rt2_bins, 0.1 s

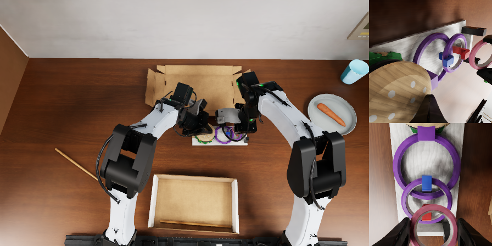R 399 -123 67, 2 13 -99, 100 2 2, 43. L 388 -22 58, -5 -73 -69, -2 -69 73, 0. Camera 42 55 868, 42 2 -91, 2 -100 -1

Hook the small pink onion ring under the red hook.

0 127 128 128 128 128 128 160 128 128 128 127 128 128 255
